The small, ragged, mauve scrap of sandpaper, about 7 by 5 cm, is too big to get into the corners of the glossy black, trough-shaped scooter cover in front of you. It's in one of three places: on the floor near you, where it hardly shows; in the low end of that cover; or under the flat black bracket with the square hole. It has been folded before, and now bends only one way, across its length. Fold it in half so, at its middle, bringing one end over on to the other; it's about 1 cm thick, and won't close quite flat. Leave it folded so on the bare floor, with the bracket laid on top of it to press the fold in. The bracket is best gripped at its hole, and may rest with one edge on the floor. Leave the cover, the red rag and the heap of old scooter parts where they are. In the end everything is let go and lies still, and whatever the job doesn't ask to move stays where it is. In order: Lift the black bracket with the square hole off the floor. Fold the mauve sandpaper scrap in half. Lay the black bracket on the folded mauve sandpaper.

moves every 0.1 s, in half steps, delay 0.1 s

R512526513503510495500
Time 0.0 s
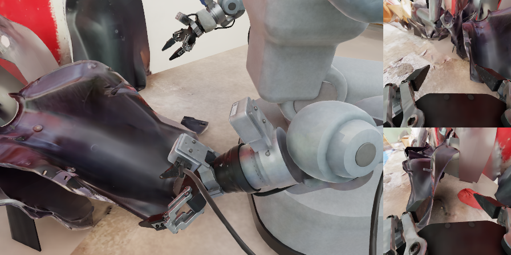C535 R472591490422556472467501594102e621536510 L480593331420558517520500598102e626553345

R524552524503522489500
R526552517500520487500
R524550516501520489500e509492489
R526558524503522489500e508492491
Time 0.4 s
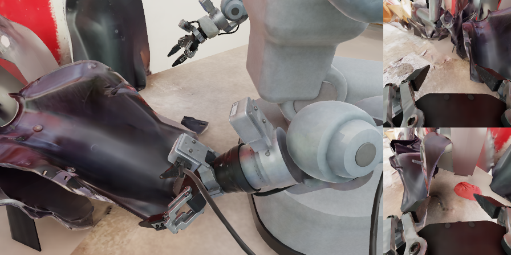C535 R476600496423562485482500598102e623537506 L480593331420558517520500598102e626553345

R528554517500518487500
R529556521500520487500
R526558526500524487500
R525554520498520488500e499502502
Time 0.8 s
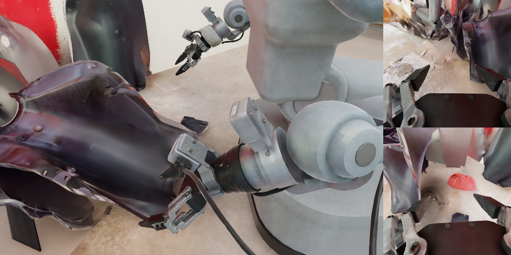C535 R481610500427568496495500600102e624537503 L480593331420558517520500598102e626553345

R524552518499520490500e495498512
R531560520500522487500
R530556516498520488500
R525554515497520489500e490510509
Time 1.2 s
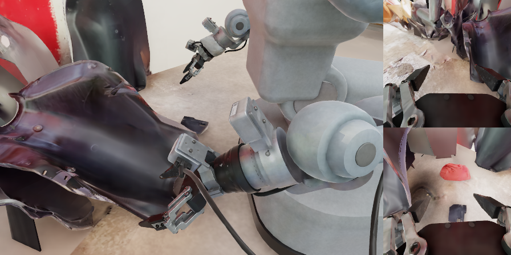C535 R486622505433574508512500599102e623539502 L480593331420558517520500598102e626553345

R530560518496522487500e487508520
R529556514498516486500
R531556514497510484481
R534560515494508481481e479504535
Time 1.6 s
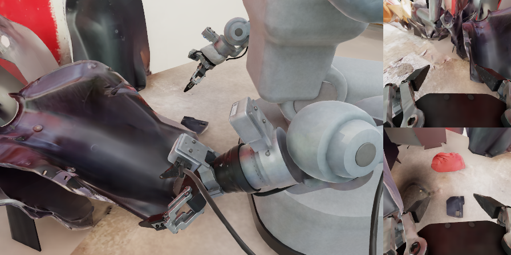C535 R492633508442580514524500597097e621542504 L480593331420558517520500598102e626553345

R537564518494506479486e474498552
R537564518496504478481
R540566515496506478484
R538564514496506480488e470504540
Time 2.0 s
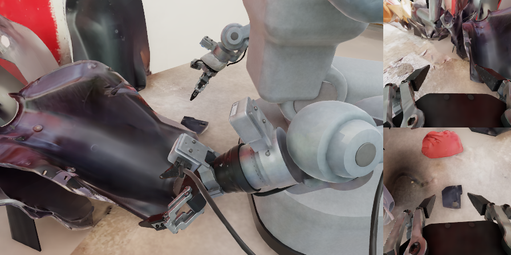C535 R499644511454588513528501596074e617543509 L480593331420558517520500598102e626553345

R538562514494506481481e466496554
R540562515496504478484
R539560513496504480489
R523538508497504489500e474496537
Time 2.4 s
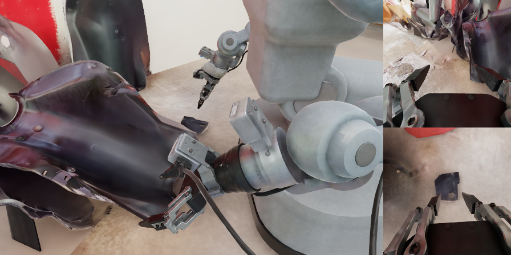C535 R506656514467594511532500595053e612544516 L480593331420558517520500598102e626553345

R519532507497504490483e469486549
R521530508499500490484
R523532506497502490489
R516524506498502492500e471490536
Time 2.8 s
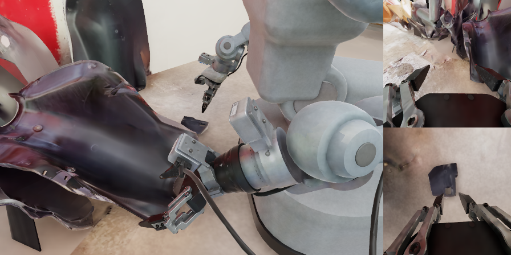C535 R510663515474596510534500594037e607544522 L480593331420558517520500598102e626553345

R512520505498502492500e466482548
R512516507498500494500
R511514501
R509512502499500496500e470484534
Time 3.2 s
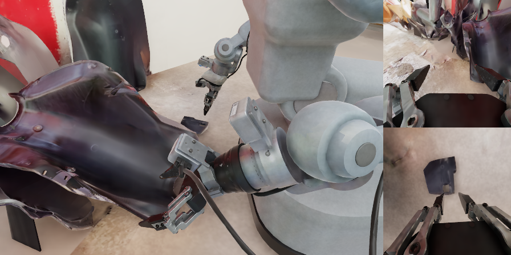C535 R512666516478597508535500594037e602542528 L480593331420558517520500598102e626553345

R509512502e461478545
R506512507501500496500
R511512501
R502506501e479490521
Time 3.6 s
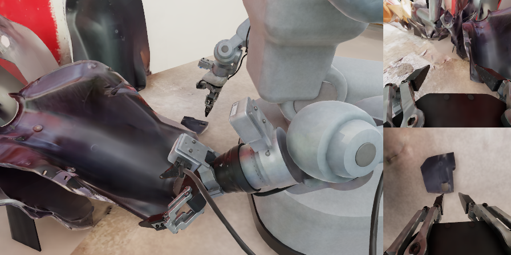C535 R514669516480598508536500593037e598539533 L480593331420558517520500598102e626553345

Re479488521
hold
hold
hold
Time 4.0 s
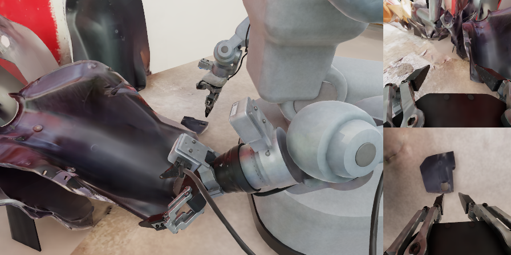C535 R514669516481598508536500593037e595539536 L480593331420558517520500598102e626553345

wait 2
R487518506497498497500
R476532509496496495500
R471532515e445512525
R484530509499498498500e450502528
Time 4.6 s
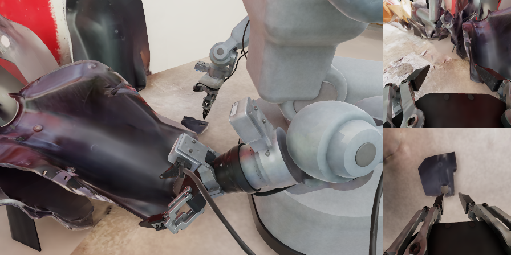C535 R511673517482598506535501594037e592541536 L480593331420558517520500598102e626553345

R493526506
R500524500
R498516501e478500511
R498512501e475494516
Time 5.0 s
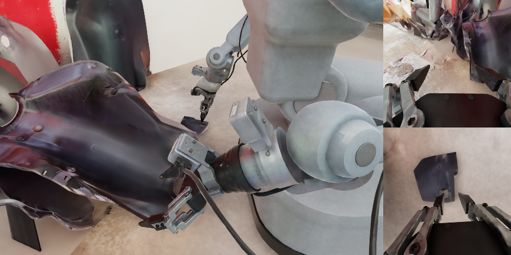C535 R509678518483598506534500594037e585542539 L480593331420558517520500598102e626553345

R499512502
R501514498
R502514499
R499512498e483500507
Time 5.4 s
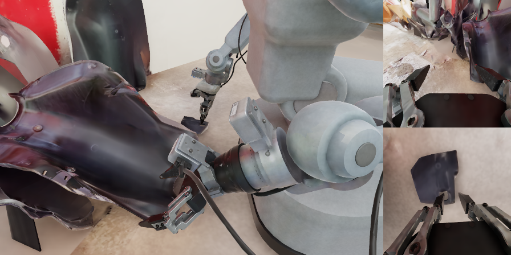C535 R509680518483598506533500594037e582542541 L480593331420558517520500598102e626553345

R500510500e480496510
R501504502499500498463
R502502499498500499463
R500500500498500501475
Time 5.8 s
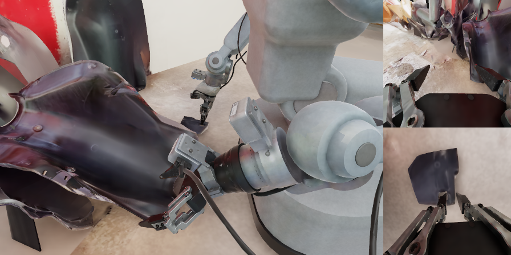C535 R509681518484598505534500594024e580542542 L480593331420558517520500598102e626553345

R500500500500500500477
R500500500500500500477
R499500498500500500477
hold
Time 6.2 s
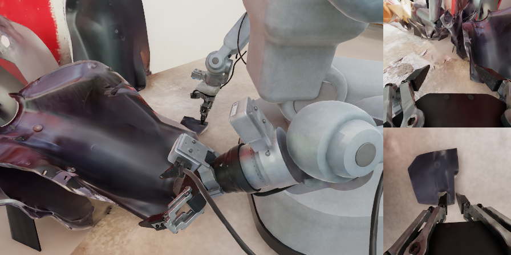C535 R509682519484598505534501594023e580541542 L480593331420558517520500598102e626553345

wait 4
R494466508500504500490
R488434516500508500490
R470448540502516501490
R459480552501526502490
R470498547502522501490
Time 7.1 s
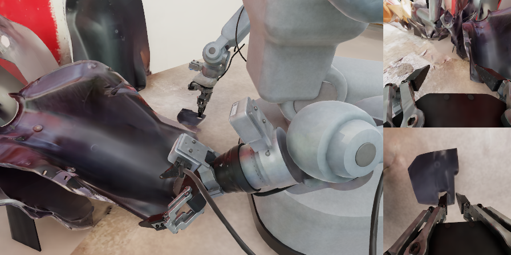C535 R505673523484599506542501591023e580537544 L480593331420558517520500598102e626553345

R465500552504522501490
R464502555502526501490e483514499
R464500555503522503490e480508504
R467500556502522501490
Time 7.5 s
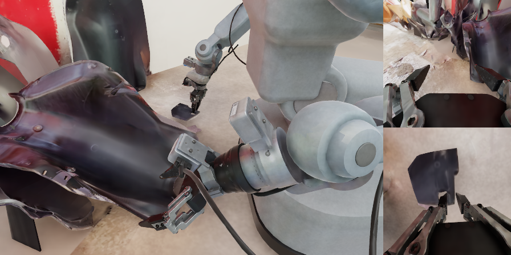C535 R498673532485598510557500582023e578541543 L480593331420558517520500598102e626553345

R463504559502528499490
R464500555502522501490
R469506549502522501490
R476514545502524499490
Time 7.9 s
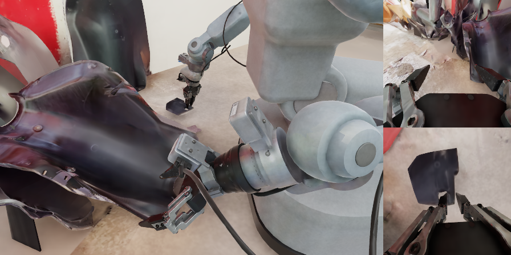C535 R492674542486598513569500572023e575545542 L480593331420558517520500598102e626553345

R477510536502520501490
R487518525502510501490
R492524515e481510499
R497526511e480506502
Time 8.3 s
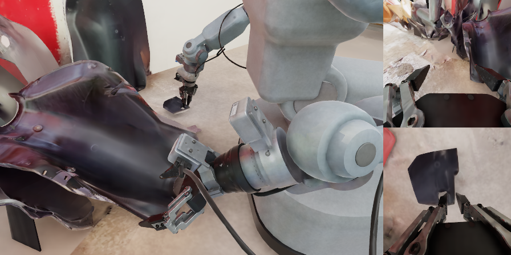C535 R488678547487598515577500564023e572550540 L480593331420558517520500598102e626553345

R499514511
R500512508
R500512506
R501514504
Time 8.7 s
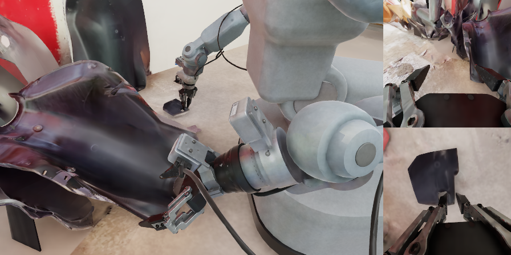C535 R488680548487598516577500564023e570551540 L480593331420558517520500598102e626553345

R502512506
R499512504
R499512504
R501510504e490500503
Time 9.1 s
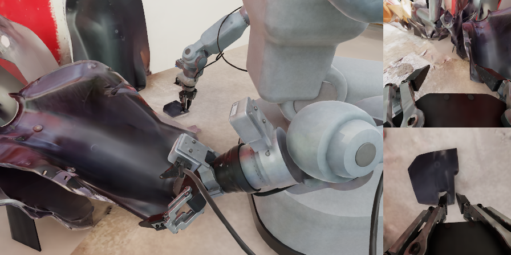C535 R488683548487598516577500564023e570553539 L480593331420558517520500598102e626553345

R501506504e491496505
R500502506
R500500506
R500498506
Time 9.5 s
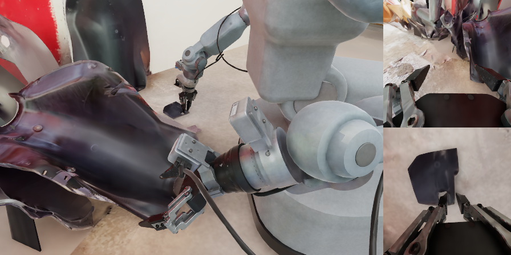C535 R488684548487598516577500564023e568553539 L480593331420558517520500598102e626553345

R502498506
R502498506
R501500504
hold
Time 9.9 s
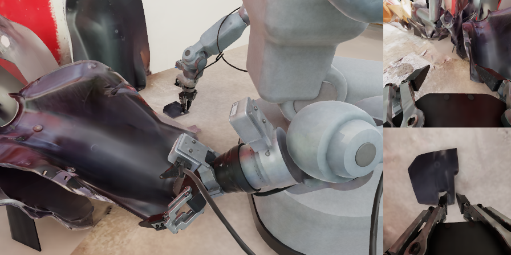C535 R488684549487598516577499564023e568552539 L480593331420558517520500598102e626553345

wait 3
R500500500500500500514
R500500500500500500514
R500500500500500500512
hold
hold
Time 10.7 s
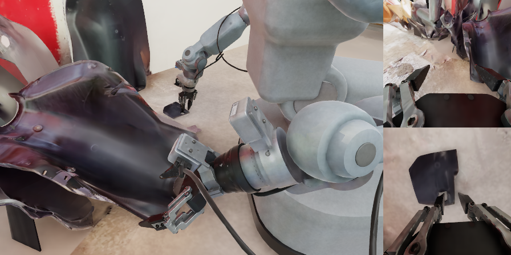C535 R488684549487598516577499564035e569552539 L480593331420558517520500598102e626553345

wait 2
R502476499
R503454497
R500446485497490497500
R500452471492482494500
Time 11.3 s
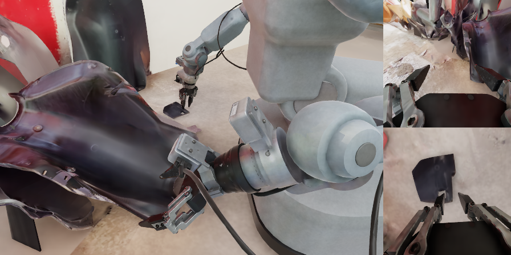C535 R488678549488598516576499565035e569548542 L480593331420558517520500598102e626553345

R499470469491474492500
R499486469488468489500
R500496466488466487500e455472524
R494494475492466488500e446472522
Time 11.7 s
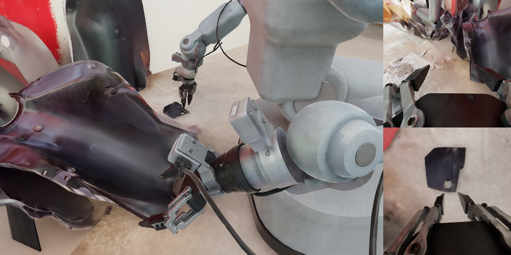C535 R489673542493600506563500578035e566542546 L480593331420558517520500598102e626553345

R498496473492466486500
R501498468492466486500
R499498475494470487500
R499498477494472487500e417454523
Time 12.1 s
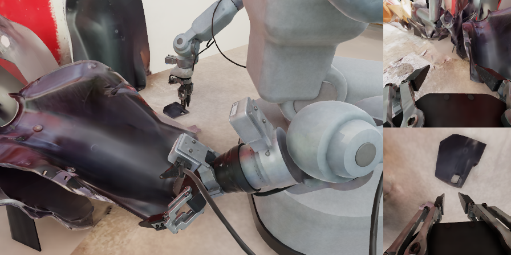C535 R489673536502600499542500591035e557539548 L480593331420558517520500598102e626553345

R500498485497476489500e418452518
R503498489499478490500
R504500484500480492500
R502498487500482492500
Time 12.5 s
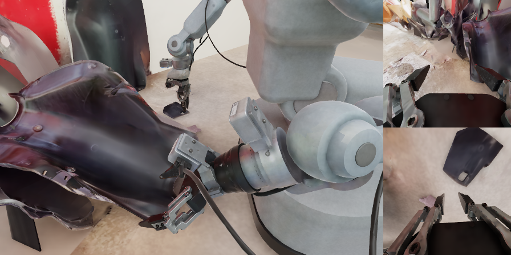C535 R490672532510599497527500596035e543531551 L480593331420558517520500598102e626553345

R502498487498484492500
R501498489500482492500
R505498490499482490500
R504498484499484490500
